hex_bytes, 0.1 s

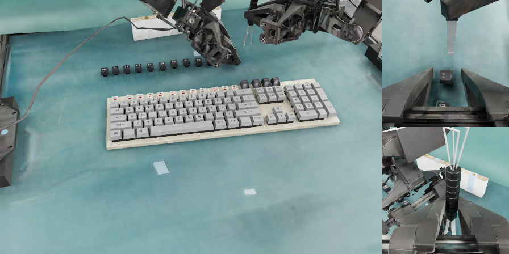R 127 357 649, -79 13 60, 61 0 80, 11. L 104 469 646, 74 66 13, 18 -1 -98, 32. Camera 487, 1 74 67, 100 -1 0

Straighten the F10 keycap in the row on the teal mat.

8027F17F8800800800FFF85A8267988008088057A3
